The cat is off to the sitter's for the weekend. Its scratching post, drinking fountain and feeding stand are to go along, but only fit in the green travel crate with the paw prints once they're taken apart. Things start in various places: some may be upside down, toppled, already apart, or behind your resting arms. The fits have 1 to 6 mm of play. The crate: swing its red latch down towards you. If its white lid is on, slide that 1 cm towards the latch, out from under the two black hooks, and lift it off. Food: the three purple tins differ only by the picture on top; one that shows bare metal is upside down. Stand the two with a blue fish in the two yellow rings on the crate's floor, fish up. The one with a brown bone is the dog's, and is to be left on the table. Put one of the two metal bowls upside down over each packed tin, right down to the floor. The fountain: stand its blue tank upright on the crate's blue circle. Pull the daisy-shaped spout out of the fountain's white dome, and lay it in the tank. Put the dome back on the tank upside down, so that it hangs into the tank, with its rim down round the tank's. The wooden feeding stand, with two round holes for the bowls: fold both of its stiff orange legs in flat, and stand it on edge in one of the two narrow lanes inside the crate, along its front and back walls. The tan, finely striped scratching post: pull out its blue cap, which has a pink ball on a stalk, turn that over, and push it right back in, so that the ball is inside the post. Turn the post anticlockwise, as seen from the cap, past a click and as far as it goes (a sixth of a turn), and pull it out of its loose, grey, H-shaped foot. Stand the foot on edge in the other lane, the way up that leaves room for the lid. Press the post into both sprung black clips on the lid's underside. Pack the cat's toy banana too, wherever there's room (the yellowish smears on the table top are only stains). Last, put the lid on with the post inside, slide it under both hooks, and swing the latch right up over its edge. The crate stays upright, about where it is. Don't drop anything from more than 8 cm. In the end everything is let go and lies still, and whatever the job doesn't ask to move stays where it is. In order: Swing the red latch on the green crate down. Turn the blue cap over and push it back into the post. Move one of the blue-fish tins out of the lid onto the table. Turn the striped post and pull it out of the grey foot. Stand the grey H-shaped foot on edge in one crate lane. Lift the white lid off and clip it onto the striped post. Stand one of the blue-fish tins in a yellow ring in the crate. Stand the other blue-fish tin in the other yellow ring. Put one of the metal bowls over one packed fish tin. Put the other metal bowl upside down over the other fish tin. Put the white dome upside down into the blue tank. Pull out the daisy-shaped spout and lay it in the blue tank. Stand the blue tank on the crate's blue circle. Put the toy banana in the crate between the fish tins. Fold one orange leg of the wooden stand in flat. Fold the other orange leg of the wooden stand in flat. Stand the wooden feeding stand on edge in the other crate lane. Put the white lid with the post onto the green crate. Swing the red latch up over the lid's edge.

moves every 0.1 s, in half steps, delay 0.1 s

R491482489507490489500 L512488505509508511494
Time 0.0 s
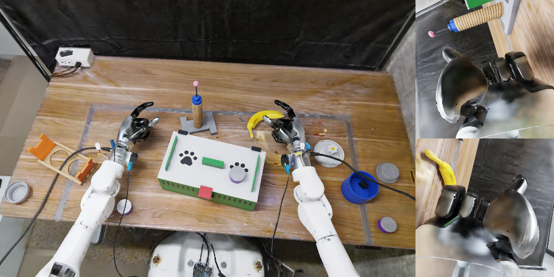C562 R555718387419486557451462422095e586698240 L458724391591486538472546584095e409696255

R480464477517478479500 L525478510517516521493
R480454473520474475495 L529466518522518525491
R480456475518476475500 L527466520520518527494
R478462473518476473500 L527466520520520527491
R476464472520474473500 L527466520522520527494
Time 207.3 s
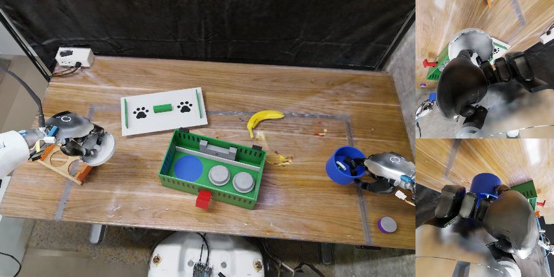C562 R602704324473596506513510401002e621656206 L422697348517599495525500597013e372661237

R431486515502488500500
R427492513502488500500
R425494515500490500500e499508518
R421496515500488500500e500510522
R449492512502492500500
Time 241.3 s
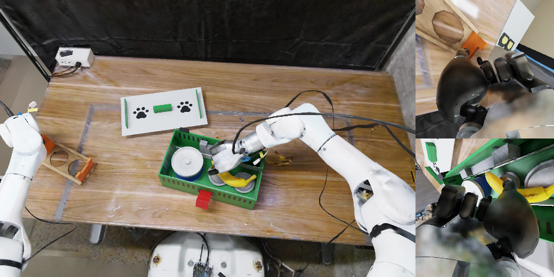C562 R513735348487594532597505524045e592652287 L351741375503599483412511547027e390669272

R500478504 L502516494
R500480504 L500516494
R498480502e504480504 L500516494
R498480502e504478506 L500514496
R502488504 L502510496
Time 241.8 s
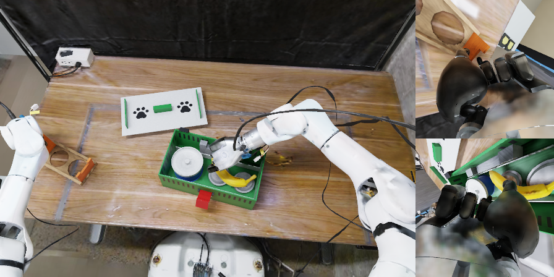C562 R513731348487594532597505524045e592649287 L351744375503599483412511547027e390670272

R502494504 L500506496
L500504498
L500504498500500502471
L500502498500500502471
L500502498500500500494
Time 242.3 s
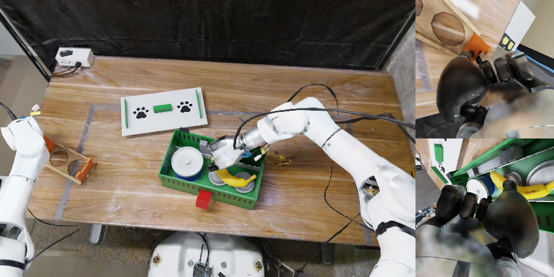C562 R513730349487594533597505524045e593648287 L351744375503599483412510547004e391671272

hold
hold
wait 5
L506502496505500514500
L512502493512500525500
L521506491514502529500
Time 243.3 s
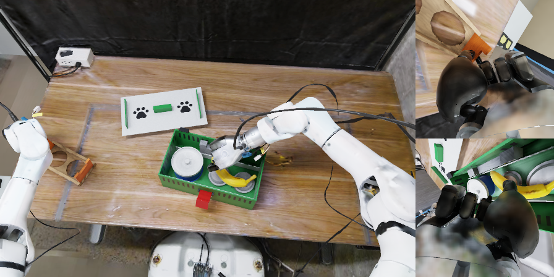C562 R513730349487594533597505524045e593648287 L351743374494599488411500546004e391673270

L523510490514502527500
L523512490514502527500
L523512490514502529500
L523512490514502529500
L523512490514502527500
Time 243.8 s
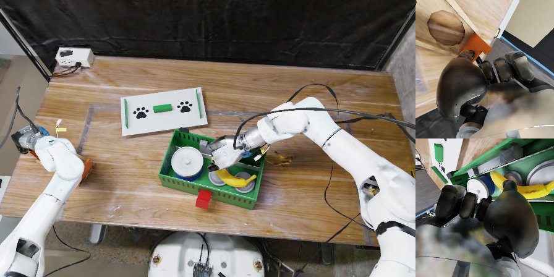C562 R513730349487594533597505524045e593648287 L354744373471596500415474545004e394681264

L521512491514502527500
L519514491514500529500
L514514493507500516500e541534491
L510512495e522518492
L500508496
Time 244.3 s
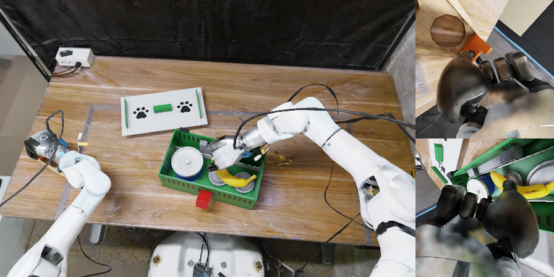C562 R513730349487594533597505524045e593648287 L357745372452587511423452542004e403689262

L500506496
L502506498
L502504498
L502504498
L502504498
L513506487493504492514
L524508476489506483514
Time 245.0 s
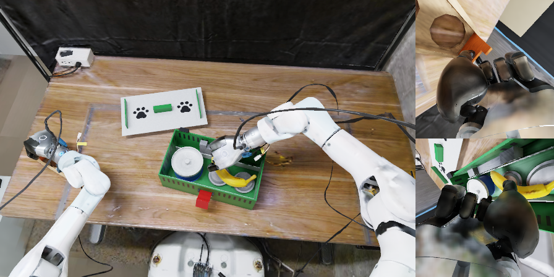C562 R513730349487594533597505524045e593648287 L358745371454588510422455543004e402689261

L519508481491506487508
L515498489493504488512e486502477
L515496489493502486512e491502481
L513496489495502486507
L512498493495502488507
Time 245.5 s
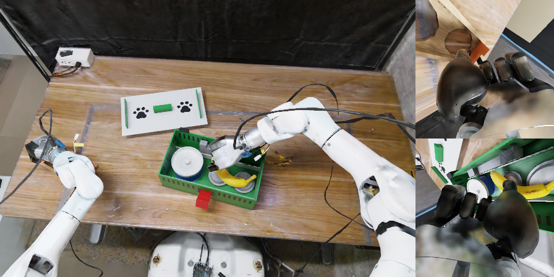C562 R513730349487594533597505524045e593648287 L363747366467594503418470548022e397688257

L510498493493500488506
L510498495493500488500
L506496500497500492500e500502494
L504494502495500488500e500500496
L508500499491500483500
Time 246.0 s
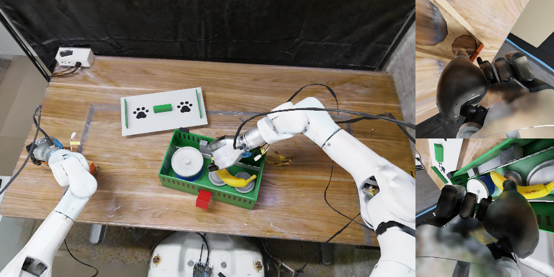C562 R513730349487594533597505524045e593648287 L365749364477597496415482550027e395687256

L504496502495500486500
L498492504
L496490506
L496490506
L496490506
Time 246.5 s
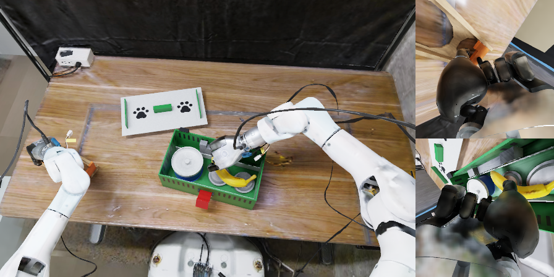C562 R513730349487594533597505524045e593648287 L366750363483598493414489550027e395686256

L496490506
L496492506
L498494504
L498496504
hold
hold
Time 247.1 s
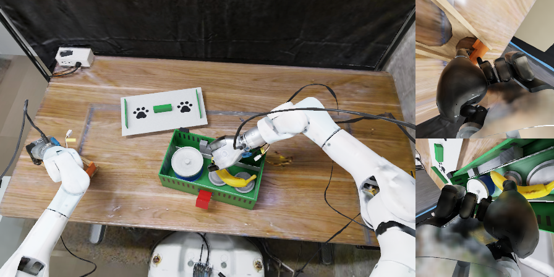C562 R513730349487594533597505524045e593648287 L366749364483598494414488551027e395686256

hold
hold
L508504493493498492500
L515508487491496485500
L511504491493496486500
L510508493493498488500
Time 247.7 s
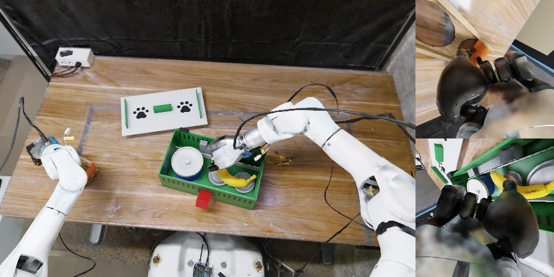C562 R513730349487594533597505524045e593648287 L368750362490599490413496549027e394685257

L510514495493500490500
L508514493495500492500
L506516494496500494500
L506518496
L506520494
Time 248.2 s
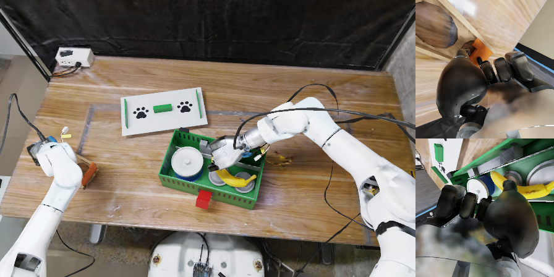C562 R513730349487594533597505524045e593648287 L369752362495599486413502549027e394685257

L506514496
L504510496
L504508496
L504508496
L504508496
L504508496
L504506496
L504504496
L504504498
L504504498
L504502498
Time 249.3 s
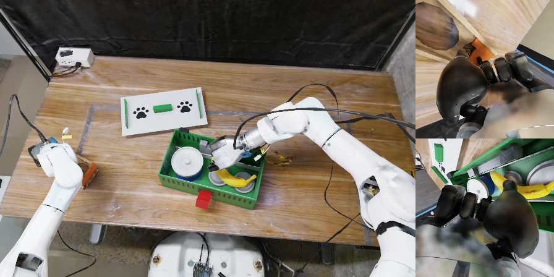C562 R513730349487594533597505524045e593647287 L369753362495599486413503549027e394685257

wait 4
R500454500492514501500 L506466496502500498500
R500410500486530503500 L510432493
R503382510488536507500 L531416488516498497500
R515388509486536507500 L551414480528498494500
R538414501484534505500e546452473 L575434461527500490500
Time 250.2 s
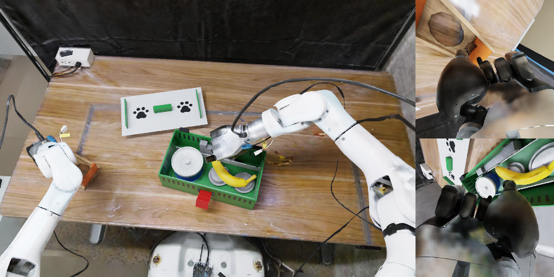C562 R513711348491597524600509500045e598643284 L378741358501600493413504549027e391683252

R556432498486534503500e556450462 L577438455527500490500
R576462493488532499500 L568444463525500490500
R578480491490526501500 L558452468522500492500
R575492487490524501500 L552454472520498495500e521528458
R575496487488524501500 L539486481514500495500e539544457
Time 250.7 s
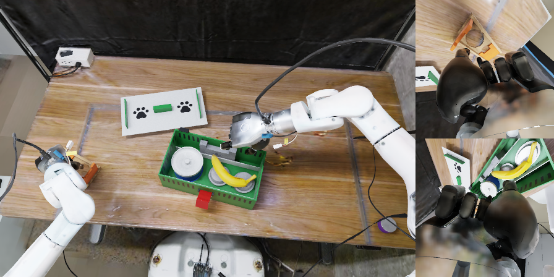C562 R528701346493599515596511474045e609636275 L395729348507599513413500548027e390687240

R577496485488524503500 L527522488508500493500
R581498486488526503500 L513534489508498497500
R551500490494516500500 L504516496506498500500e542534469
R551502490494514500500 Le541528479
R559498486490518503500 L490492503
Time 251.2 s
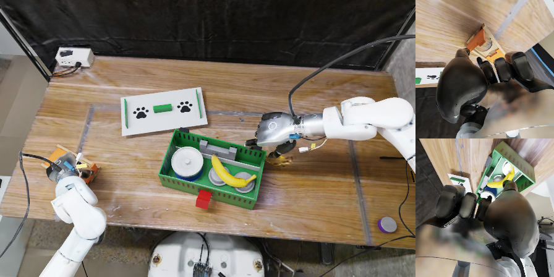C562 R542700343493599509590510458045e617634265 L400734346511598517413501549027e399695232

R579500487488526501500 L488492505
R552500492492516501500 L488490507e524514492
R549498491494514502500 L488490507e529518490
R559496486492520503500 L494496502
R579498485488526501500 L496498500
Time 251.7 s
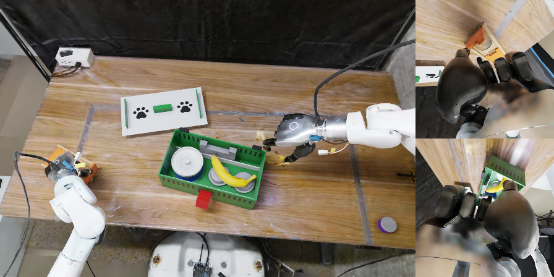C562 R555699340491600503582509444045e620633257 L399734346511598518413501549027e404698230

R551500488492516501500 L496498500
R550498493494514502500 Le526514492
R559496488490520503500 Le530516492
R573498489490524501500
R552498492494516500500
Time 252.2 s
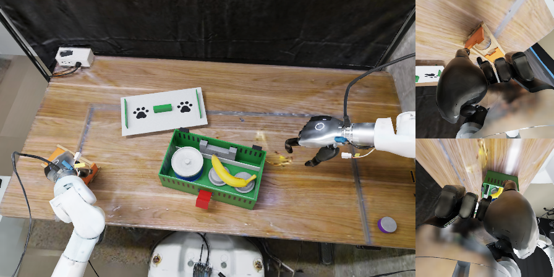C562 R572698337489599495570504429046e623631248 L399733346510598518412501548027e407700229

R542498493494512502500
R538498493494512502500
R540500493494512500500
R532500494496510500500 Le516508495
R524498496498508500500 Le516508495
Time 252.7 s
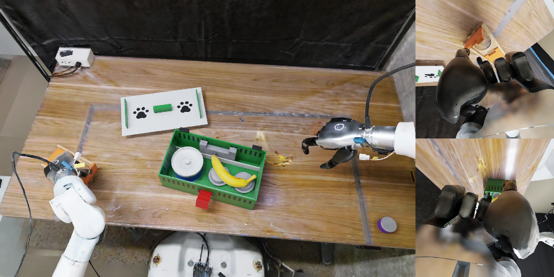C562 R580697335488599492563502422046e625630244 L399733346510598518413500548027e408700229

R520500497498506500500
R518500497498506500500
R518500497496506500500
R518500497
R516500499498504500500
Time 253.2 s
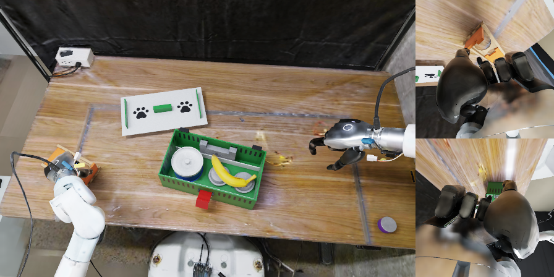C562 R585697335487599490559500419046e625630242 L399733346510598518412500548027e409701229

R510500499
R504500500
hold
hold
L500518498
L500532496
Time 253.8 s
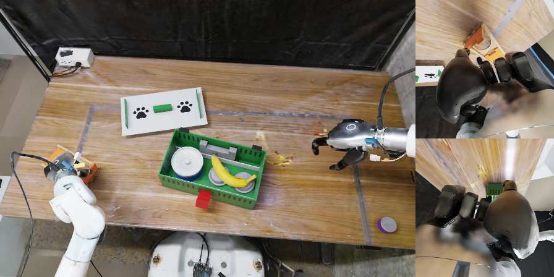C562 R586697334487599490559500419046e625630242 L399734347510598518412500548027e410701228

L501538492
L502528494
L504522498
L504520502
L506518502
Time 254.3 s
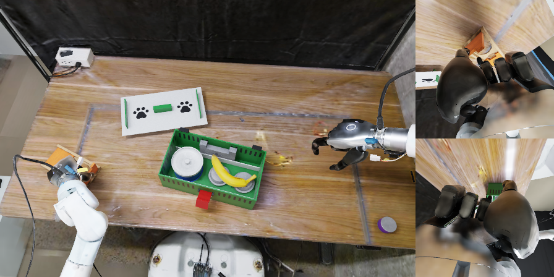C562 R586697334487599490558500419046e625630242 L398740346510598518412500548027e412702226

L506518502
L506518502500504500500
L506518502
L504514500
L502506500
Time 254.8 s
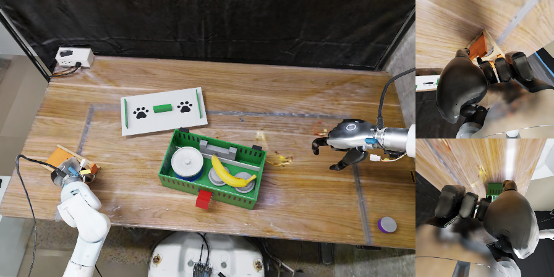C562 R586697334487599490558500419046e625630242 L399744346510598518413500549027e413702225

hold
L502502502500500498471
L502500502500500498471
L502500502500500500495
hold
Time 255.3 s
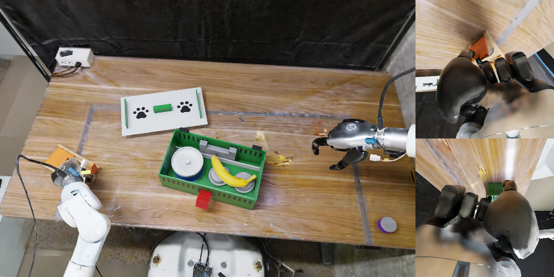C562 R586697334487599490558500419046e625630242 L399745346510598518413500549005e412702226

hold
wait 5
L494500502493500488499
L488498505486500475499
L482498507484498469499
L478498508484498471499
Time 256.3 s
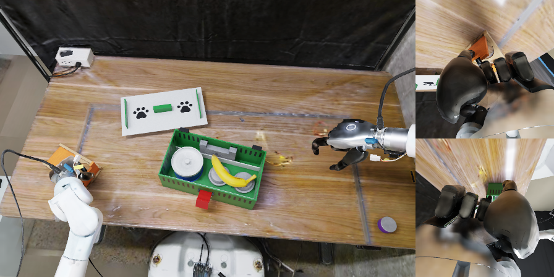C562 R586697334487599490558500419046e625630242 L398744347524597511414516549005e409701230

L479500509482498471499
L479500509482500471499
L478500508484500471499e455470543
L478502508484498471499e451464541
L474504506484498477514
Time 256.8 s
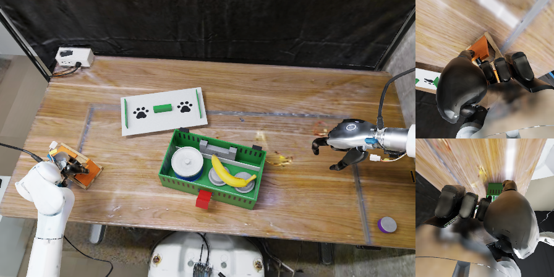C562 R586697334487599490558500419046e625630242 L396745349549587496423545545005e402696240

L470504508487498481506
L465504510500498502512
L457500517514498523513e479490481
L465504512516500531517e482494467
L470514502514502531511
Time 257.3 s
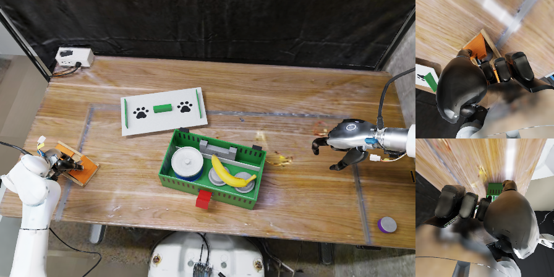C562 R586697334487599490558500419046e625630242 L388746353545589499420541545021e398693242

L478518502514502531507
L486520499514500529500
L496522496514500529500
L498522496516500529500
L502526494512502523500
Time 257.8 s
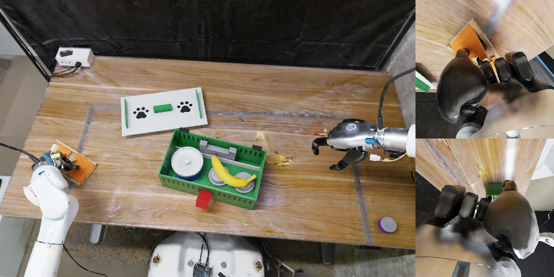C562 R586697334487599490558500419046e625630242 L383747355518597514413509548027e401696235

L503526492507502518500
L502522494505500512500
L502524494502500506500
L502524494
L501526492500500502500
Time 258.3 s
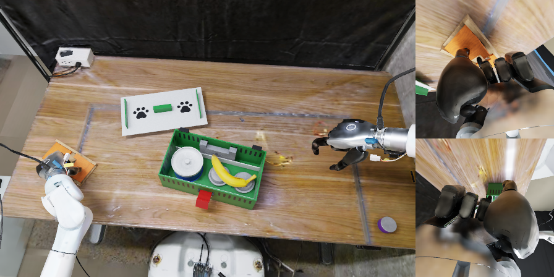C562 R586697334487599490558500419046e625630242 L382751355508598520413497549027e405699231

L502522494
L503516492
L504510494
L504510494
L504510494
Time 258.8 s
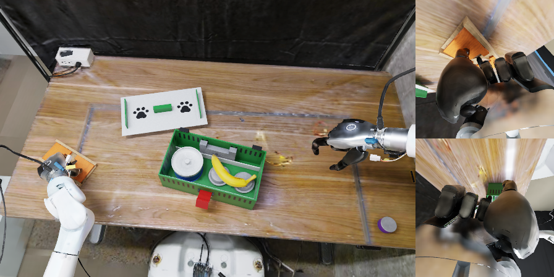C562 R586697334487599490558500419046e625630242 L382752355507598521413496549027e406699230

L504510494
L504508494
L502506496
hold
hold
hold
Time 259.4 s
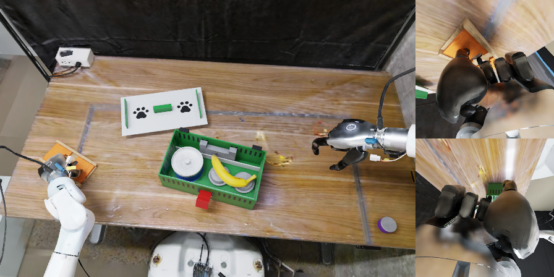C562 R586697334487599490558500419046e625630242 L382753355507598520413496549027e404698230

L502468500498502502500
L502436500498506502500
L495436512499518510500
L485452521499528516500
L485472519495534516500
L485476517495534518500
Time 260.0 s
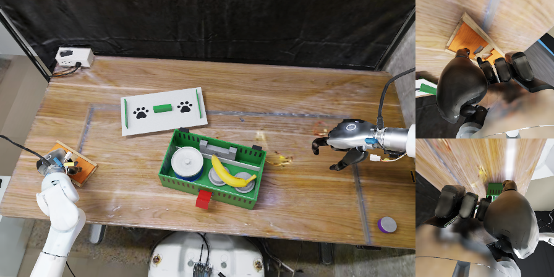C562 R586697334487599490558500419046e625630242 L385746355506599513424496564027e397694230

L479476519497534520500
L483480517495534518500
L481480517495534518500
L481476521495534518500
L483478521495536518496
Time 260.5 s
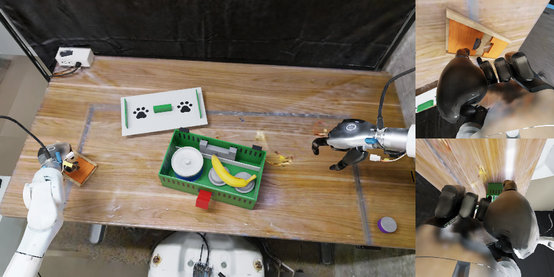C562 R586697334487599490558500419046e625630242 L384745358495600506448492585027e387685230

L483476521495536518500
L483478521495534518500
L484478523495534518500
L488476525497536516500
L490476525497536516500
